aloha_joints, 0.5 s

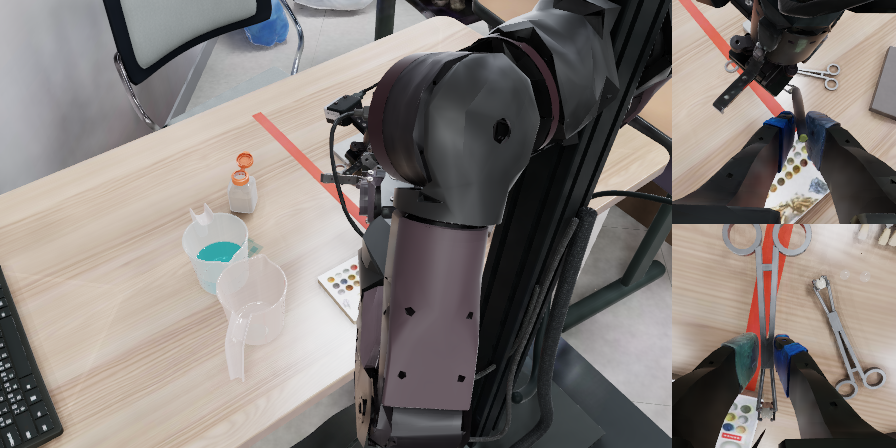R joints 27 6 -48 75 26 -30 -60, 311 -24 65, 30 7 -95, 23 -97 0, 8. L joints 22 -26 25 130 -8 -6 38, 206 17 185, 62 -53 -58, -65 -76 0, 6. Camera -241 428 748, 55 -39 -74, -58 -81 0
[0.389, -0.461, 0.430, 2.264, -0.144, -0.103, 0.671, 0.06, 0.474, 0.096, -0.841, 1.315, 0.450, -0.521, -1.051, 0.09]

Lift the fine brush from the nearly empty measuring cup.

[0.392, -0.459, 0.436, 2.222, -0.133, -0.104, 0.630, 0.00, 0.474, 0.096, -0.841, 1.315, 0.450, -0.521, -1.051, 0.00]
